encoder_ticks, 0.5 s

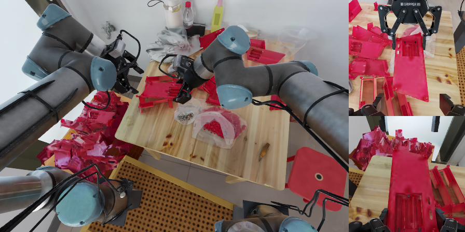R joints 103 -85 115 -127 -59 106, 432 74 349, 0 52 -85, 100 -1 0, 73. L joints 79 -97 118 -118 -122 -103, 430 214 396, 0 -53 -85, -100 0 0, 88. Camera 81 -12 921, 39 13 -91, 14 -99 -8
3222,1076,3354,600,1376,3251,73,2946,945,3395,704,664,878,88

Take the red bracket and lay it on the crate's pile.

3223,1076,3354,599,1376,3252,50,2926,942,3399,690,666,855,88
